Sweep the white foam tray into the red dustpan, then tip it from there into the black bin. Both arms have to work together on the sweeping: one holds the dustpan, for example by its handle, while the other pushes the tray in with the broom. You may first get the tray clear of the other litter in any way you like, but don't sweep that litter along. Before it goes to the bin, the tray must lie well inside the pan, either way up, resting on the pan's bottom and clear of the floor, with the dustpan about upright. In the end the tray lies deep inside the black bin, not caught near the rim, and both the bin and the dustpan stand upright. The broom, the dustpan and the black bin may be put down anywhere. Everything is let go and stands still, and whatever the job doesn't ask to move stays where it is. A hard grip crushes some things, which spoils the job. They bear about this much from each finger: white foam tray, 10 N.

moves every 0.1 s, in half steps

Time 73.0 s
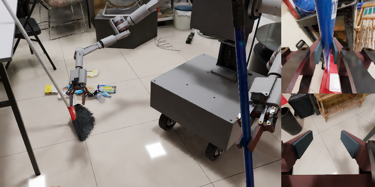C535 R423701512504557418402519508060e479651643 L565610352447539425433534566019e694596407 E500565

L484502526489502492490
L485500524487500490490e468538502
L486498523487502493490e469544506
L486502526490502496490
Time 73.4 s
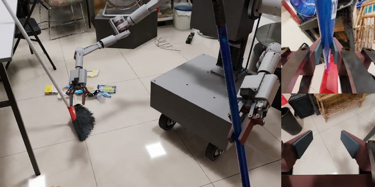C535 R423701512504557418402519508060e479651643 L561610357448536423435543563019e688602408 E500565

L486502526491500495490
L484500526491500495490
L485498524491500495490e469540509
L485498527491502495490e469546512
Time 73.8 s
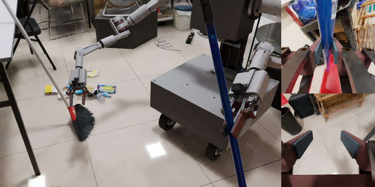C535 R423701512504557418402519508060e479651643 L558609362449532420436548560019e682608408 E500565

L484502529491502495490
L486500523491500495490
L485500524491502495490
L486498526493502496490e471540516
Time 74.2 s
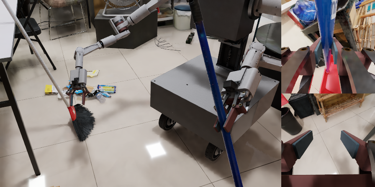C535 R423701512504557418402519508060e479651643 L555609368450530419438553558019e676613410 E500565

L486498526491502495490e466548520
L485500527493500496490
L489500520494500497490
L490498519500502500490
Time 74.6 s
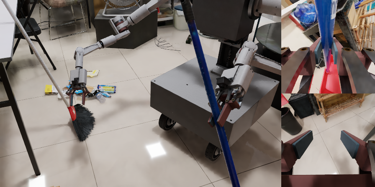C535 R423701512504557418402519508060e479651643 L553610372450528418438556556019e670619413 E500565

L492496523506500503490e475530517
L491494527514500508490e469534520
L489496529521502512490
L493494519516500510490
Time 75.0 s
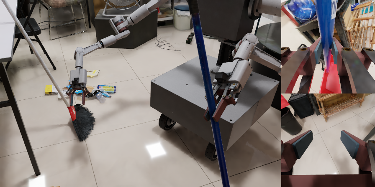C535 R423701512504557418402519508060e479651643 L551610377448534422435545562019e666624416 E500565

L493494519511500505490
L492494523514502508490
L489492526519500512490
L493494516511500505490
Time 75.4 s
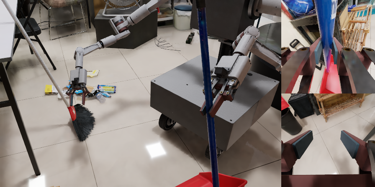C535 R423701512504557418402519508060e479651643 L549609383446541427432531567019e661625417 E500565

L490496516507502504490
L489496520510500507490
L488496524514500508490
L486496526514500508490
